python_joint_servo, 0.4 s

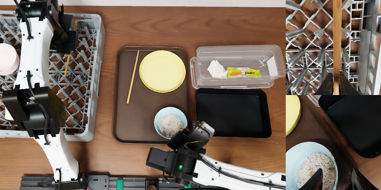R joints 73 75 40 -58 46 112, 172 -119 104, 67 -26 -69, -55 -81 -22, 31. L joints 6 123 120 -80 3 9, 445 292 166, 16 -2 -99, -5 -100 1, 6. Camera 26 34 896, 33 0 -94, 1 -100 0
right.servo_j([1.277, 1.309, 0.693, -1.010, 0.807, 1.955])
right.gripper.move(0.031)
left.servo_j([0.098, 2.140, 2.100, -1.392, 0.050, 0.162])
left.gripper.move(0.006)

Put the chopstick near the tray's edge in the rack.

right.servo_j([1.228, 1.390, 0.581, -0.762, 0.806, 1.881])
right.gripper.move(0.030)
left.servo_j([0.101, 2.170, 1.965, -1.234, 0.047, 0.153])
left.gripper.move(0.000)
